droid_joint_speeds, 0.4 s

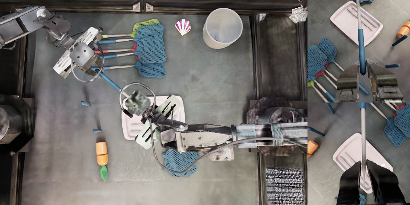R joints 4 7 10 -21 56 54, 35 -18 164, 28 32 -90, 77 -64 1, 7. L joints 45 1 21 -43 71 100, 151 122 170, -45 -48 -75, -75 66 3, 11. Camera 0 -9 854, 10 -4 -99, 1 -100 4

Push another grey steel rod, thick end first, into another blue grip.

[0.08, 0.39, -0.53, -0.30, 0.54, 0.00, 1.00, 0.00, 0.00, -0.01, 0.01, 0.00, 0.00, 1.00]
